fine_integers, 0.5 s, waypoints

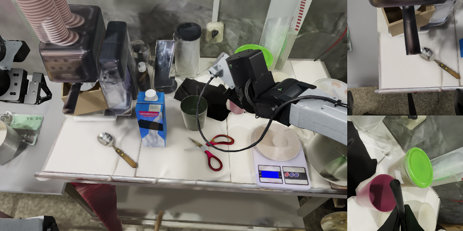R 422 -117 241, 87 -2 -49, 39 -58 71, 5. L 274 401 317, 49 -1 -87, -3 -100 0, 98. Camera -86 16 721, 61 7 -79, 7 -100 -4
42225,-11719,24112,21106,10712,12207,476,27428,40056,31678,30362,-409,7945,9814

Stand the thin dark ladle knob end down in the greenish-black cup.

42496,-3747,26500,24911,7502,17647,0,27430,40056,31688,30360,-412,7953,9820
